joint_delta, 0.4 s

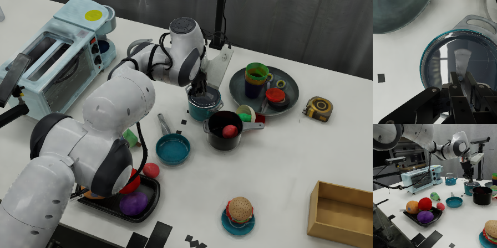R joints -15 55 10 -60 -15 129 -90, 826 -150 110, 22 -10 -97, -97 2 -23, 13. Camera -30 -432 1139, 55 22 -80, 36 -93 -1

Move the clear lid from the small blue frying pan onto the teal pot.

R498493501488497505503515
